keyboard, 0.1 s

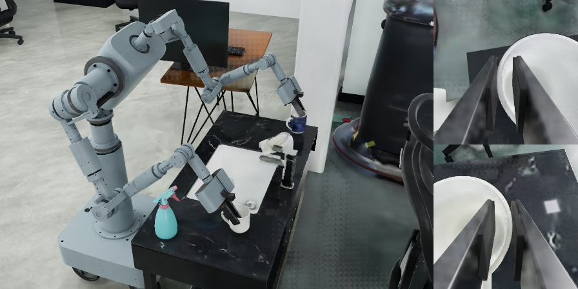R 70 1118 1165, 57 77 -31, -48 0 -88, 13. L 414 1106 1886, 52 79 -31, -51 0 -86, 12. Camera 1206, 0 56 83, 100 0 0

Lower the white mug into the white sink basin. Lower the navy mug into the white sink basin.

R> r1 w1 x13 L> r2 x12
